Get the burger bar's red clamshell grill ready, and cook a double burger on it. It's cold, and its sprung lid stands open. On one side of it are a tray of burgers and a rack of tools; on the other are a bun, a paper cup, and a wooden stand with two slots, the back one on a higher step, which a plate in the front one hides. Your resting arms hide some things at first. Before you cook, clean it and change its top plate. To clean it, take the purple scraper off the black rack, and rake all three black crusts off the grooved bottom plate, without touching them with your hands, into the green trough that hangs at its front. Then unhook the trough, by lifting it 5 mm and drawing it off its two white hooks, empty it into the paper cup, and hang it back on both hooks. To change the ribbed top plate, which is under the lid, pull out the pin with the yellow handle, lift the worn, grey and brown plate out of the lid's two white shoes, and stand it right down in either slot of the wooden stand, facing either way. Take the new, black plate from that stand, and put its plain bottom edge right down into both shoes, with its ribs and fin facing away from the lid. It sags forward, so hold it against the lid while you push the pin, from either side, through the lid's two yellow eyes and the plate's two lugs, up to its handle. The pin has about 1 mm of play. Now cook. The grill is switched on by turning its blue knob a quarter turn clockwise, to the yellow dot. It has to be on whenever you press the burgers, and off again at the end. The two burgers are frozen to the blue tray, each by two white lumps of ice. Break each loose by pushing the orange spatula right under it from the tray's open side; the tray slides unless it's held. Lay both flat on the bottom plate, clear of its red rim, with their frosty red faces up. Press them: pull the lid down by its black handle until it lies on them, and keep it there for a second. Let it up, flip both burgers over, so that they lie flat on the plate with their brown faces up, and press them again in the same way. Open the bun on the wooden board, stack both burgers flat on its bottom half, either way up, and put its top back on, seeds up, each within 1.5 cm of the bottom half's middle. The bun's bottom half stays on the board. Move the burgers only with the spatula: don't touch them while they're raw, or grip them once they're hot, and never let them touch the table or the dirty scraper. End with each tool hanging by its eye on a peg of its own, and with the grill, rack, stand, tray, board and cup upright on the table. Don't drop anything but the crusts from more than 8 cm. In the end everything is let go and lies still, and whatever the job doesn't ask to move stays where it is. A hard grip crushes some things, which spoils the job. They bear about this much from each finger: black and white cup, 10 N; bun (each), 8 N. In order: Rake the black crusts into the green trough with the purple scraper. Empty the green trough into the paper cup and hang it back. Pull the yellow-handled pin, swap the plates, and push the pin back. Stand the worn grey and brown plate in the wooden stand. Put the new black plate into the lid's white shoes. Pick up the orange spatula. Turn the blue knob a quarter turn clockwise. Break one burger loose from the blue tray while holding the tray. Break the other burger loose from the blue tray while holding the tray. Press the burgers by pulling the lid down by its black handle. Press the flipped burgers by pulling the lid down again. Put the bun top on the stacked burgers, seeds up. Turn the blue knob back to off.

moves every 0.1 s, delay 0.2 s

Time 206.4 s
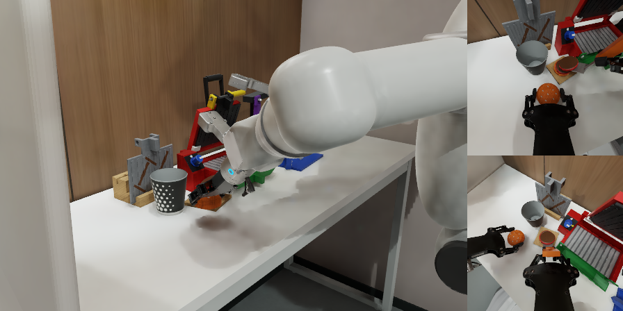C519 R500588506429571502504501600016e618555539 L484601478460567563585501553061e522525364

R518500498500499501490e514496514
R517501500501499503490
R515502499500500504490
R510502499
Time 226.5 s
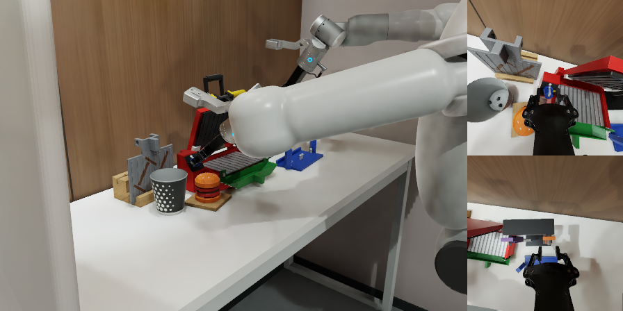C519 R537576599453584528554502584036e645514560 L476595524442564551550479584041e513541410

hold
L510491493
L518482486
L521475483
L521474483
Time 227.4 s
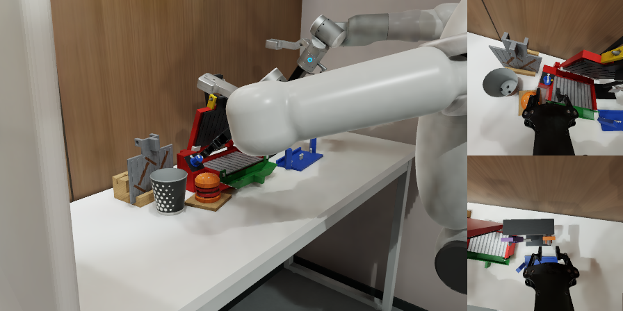C519 R537576599453584528554502584036e645514560 L485586516442564551551479584042e512538403

hold
hold
hold
hold
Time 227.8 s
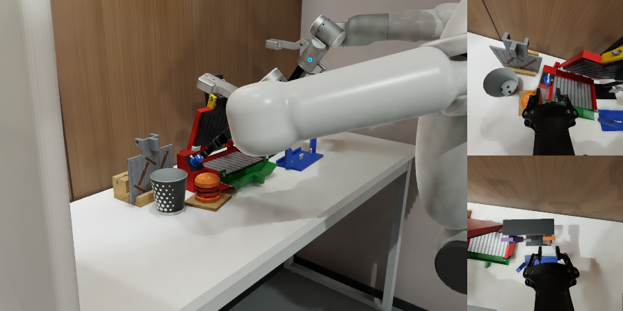C519 R537576599453584528554502584036e645514560 L485586516442564551550479584042e512538403

hold
hold
hold
hold
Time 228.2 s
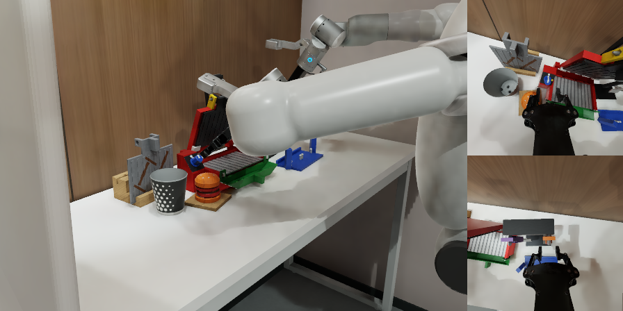C519 R537576599453584528554502584036e645514560 L485586516442564551550479584042e512538403

hold
hold
hold
hold
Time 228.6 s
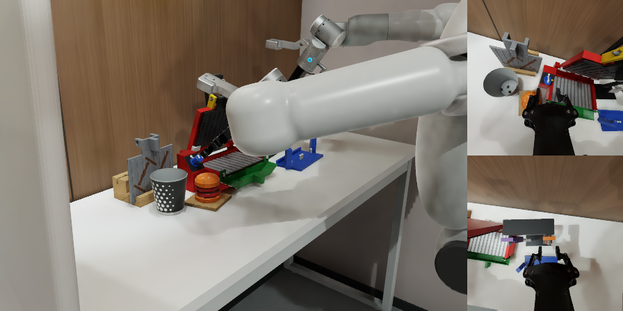C519 R537576599453584528554502584036e645514560 L485586516442564551550479584042e512538403

done
